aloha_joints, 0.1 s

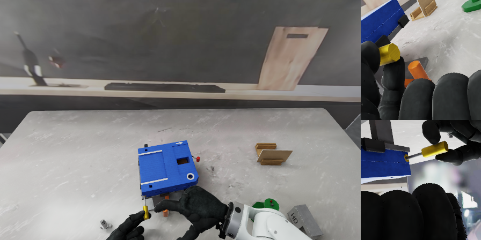R joints -102 -53 61 -111 -58 -32 -4, 268 10 151, -41 74 -53, -78 -58 -22, 71, tips -27 -105 192, -10 -198 205, 2 -129 114, 45 -151 89, 21 -128 75. L joints 127 -78 -90 -110 -47 37 -14, 312 95 103, 72 -54 43, 13 -51 -85, 11, tips -15 151 200, -17 160 188, -16 130 115, -2 131 104, 11 127 98. Camera 86 -10 711, 72 0 -70, 1 -100 1
[2.220, -1.354, -1.563, -1.921, -0.826, 0.642, -0.245, 0.11, -0.015, 0.151, 0.200, -0.017, 0.160, 0.188, -0.016, 0.130, 0.115, -0.002, 0.131, 0.104, 0.011, 0.127, 0.098, -1.778, -0.922, 1.069, -1.941, -1.016, -0.559, -0.072, 0.73, -0.027, -0.105, 0.192, -0.010, -0.198, 0.205, 0.002, -0.129, 0.114, 0.045, -0.151, 0.089, 0.021, -0.128, 0.075]

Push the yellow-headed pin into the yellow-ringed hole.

[2.199, -1.355, -1.564, -1.910, -0.828, 0.650, -0.242, 0.00, -0.015, 0.151, 0.200, -0.017, 0.160, 0.188, -0.016, 0.130, 0.115, -0.002, 0.131, 0.104, 0.011, 0.127, 0.097, -1.778, -0.922, 1.069, -1.941, -1.016, -0.559, -0.072, 0.75, -0.026, -0.105, 0.192, -0.009, -0.198, 0.204, 0.002, -0.129, 0.114, 0.045, -0.151, 0.089, 0.021, -0.128, 0.075]
